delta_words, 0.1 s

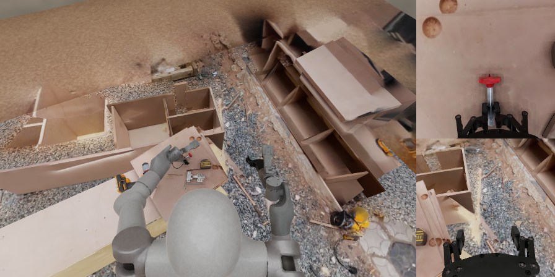R 262 1001 464, -6 56 83, 100 -2 8, 70. L -136 1258 571, 16 92 35, 64 18 -75, 10. Camera 1272, 1 87 50, 100 -1 0

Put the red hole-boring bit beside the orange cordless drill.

L right 0 tipaway 0 close 10
